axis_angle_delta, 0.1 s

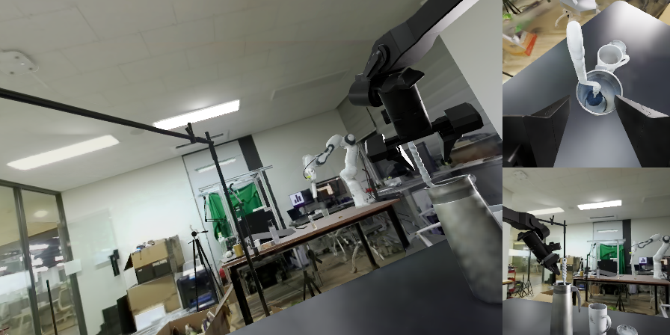R 532 22 282, 54 -31 -78, -58 -81 -8, 54. Camera 19 386 292, 98 -3 20, 4 -94 -34

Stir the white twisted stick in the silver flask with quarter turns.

position: -2.2 1.1 2.0; rotation: -0.18 0.08 0.98 2.6; gripper: 5.3
